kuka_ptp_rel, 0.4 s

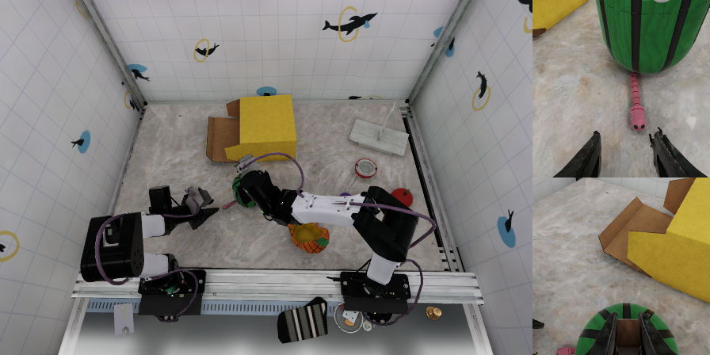R joints 64 100 60 10 26 14, 296 89 158, 76 47 -45, 53 -85 1, 15. L joints 7 80 12 14 52 46, 244 205 42, 48 -72 -50, -84 -55 -1, 34. Camera -165 -14 946, 50 4 -87, 2 -100 -3

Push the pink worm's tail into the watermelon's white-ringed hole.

R: GRIP(0.0)
L: PTP_REL {A1 -0.38, A2 -0.24, A3 -0.21, A4 0.21, A5 -0.40, A6 -0.30}
L: GRIP(34.6)
